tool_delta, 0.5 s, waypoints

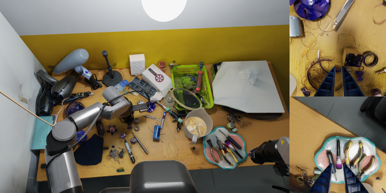R 520 996 177, -8 99 11, -81 0 -58, 20. L -64 1086 379, 20 98 6, 28 0 -96, 11. Camera 1111, 1 90 43, 100 -1 0

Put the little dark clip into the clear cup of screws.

R500500500500500500499 L500436451516499491493
